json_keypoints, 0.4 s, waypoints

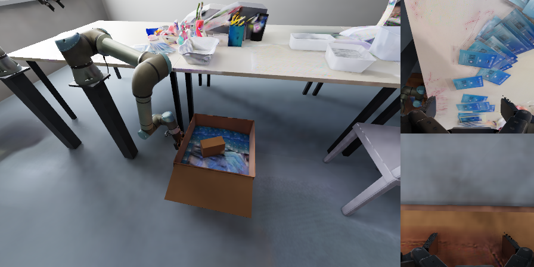R 12 -818 -525, -1 -25 -97, 100 -4 -1, 87. L 416 93 274, 3 -57 -82, 100 6 0, 88. Camera -739 -1131 450, 68 15 -72, 20 -98 -2
{"right": {"points": [13.5, -787.7, -409.1, -41.9, -815.9, -524.9, 65.4, -820.0, -525.5]}, "left": {"points": [412.4, 162.5, 372.4, 469.7, 96.6, 274.1, 362.4, 90.4, 274.4]}}

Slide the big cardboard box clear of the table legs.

{"right": {"points": [14.1, -793.6, -405.9, -41.6, -822.1, -521.5, 65.9, -825.9, -522.4]}, "left": {"points": [412.8, 162.5, 372.3, 469.4, 96.3, 273.9, 362.2, 90.9, 274.4]}}
